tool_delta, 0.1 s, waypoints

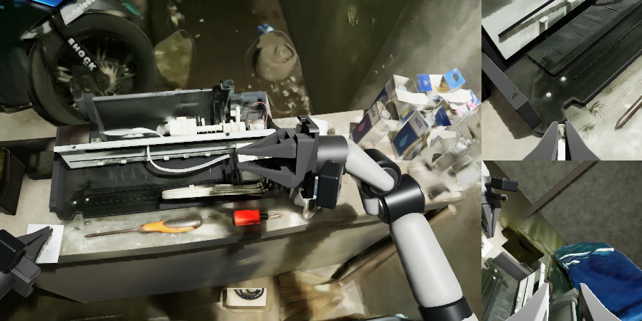R 36 433 229, -100 1 -7, -5 -77 63, 18. L -301 647 180, 40 39 83, 82 26 -51, 4. Camera 713, 6 88 46, 100 -7 0

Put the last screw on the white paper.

R500500500499500501501 L463492485505497503496
